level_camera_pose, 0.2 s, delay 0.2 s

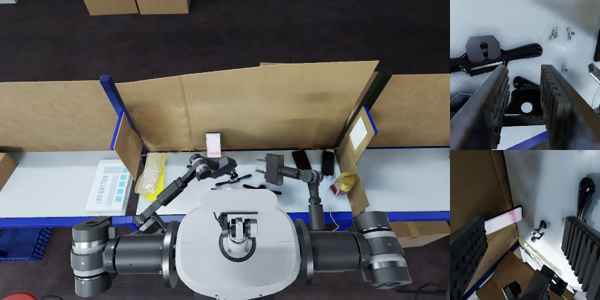R 157 1161 687, -65 55 52, -1 68 -73, 52. L 18 1167 654, 55 80 23, 79 -59 17, 21. Camera 1281, -1 83 56, 100 2 0
R539790422435555552499568427052 L504792414555580523579441517021

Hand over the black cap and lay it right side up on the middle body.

R547796429475589539465530411050 L506801410492597523596501529016
